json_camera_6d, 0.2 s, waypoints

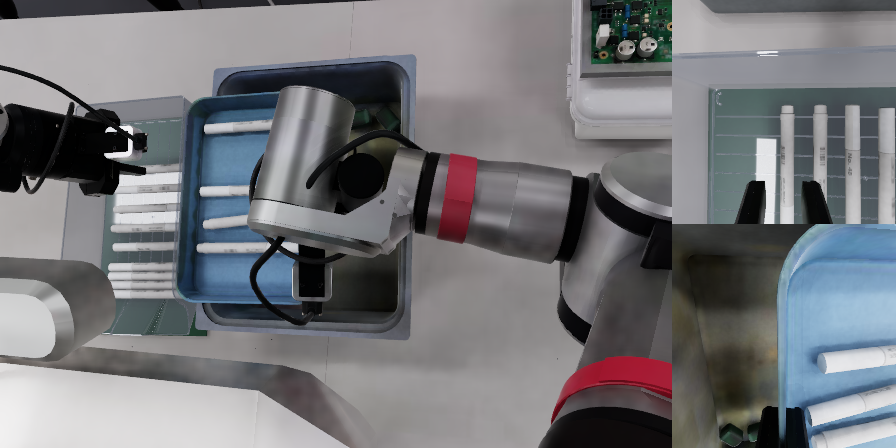R -21 -11 741, 3 14 99, -100 -2 3, 2. L -300 -96 911, 60 6 80, 3 100 -9, 22. Camera 856, -26 -14 -96
{"right": {"position": [-0.021, -0.011, 0.741], "rotation": [-0.023, 0.989, -0.144, -0.999, -0.018, 0.033], "gripper": 0.002}, "left": {"position": [-0.300, -0.096, 0.911], "rotation": [0.798, -0.075, -0.597, 0.025, 0.996, -0.091], "gripper": 0.022}}

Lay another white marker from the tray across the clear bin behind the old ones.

{"right": {"position": [-0.021, -0.011, 0.742], "rotation": [-0.023, 0.989, -0.144, -0.999, -0.018, 0.033], "gripper": 0.000}, "left": {"position": [-0.282, -0.106, 0.851], "rotation": [0.791, -0.057, -0.609, -0.002, 0.995, -0.096], "gripper": 0.020}}
